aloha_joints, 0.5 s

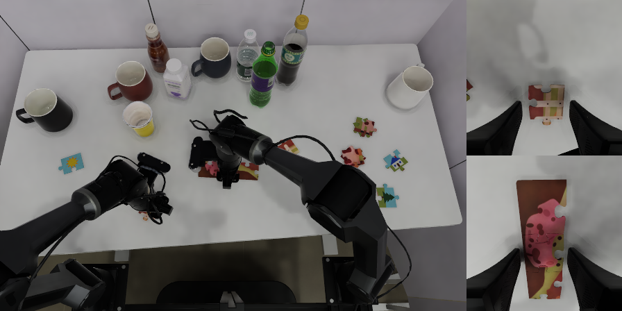R joints 46 119 -86 -2 63 -37, 274 -11 13, -1 0 -100, 100 -10 -1, 55. L joints -35 81 -40 3 52 -14, 180 187 24, 1 0 -100, -43 -90 -1, 56. Camera -3 -2 848, 35 -3 -94, -2 -100 2
[-0.607, 1.414, -0.693, 0.053, 0.907, -0.238, 0.57, 0.807, 2.077, -1.510, -0.038, 1.101, -0.646, 0.55]

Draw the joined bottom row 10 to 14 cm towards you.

[-0.607, 1.414, -0.693, 0.053, 0.907, -0.238, 0.57, 0.809, 2.077, -1.509, -0.037, 1.097, -0.644, 0.38]
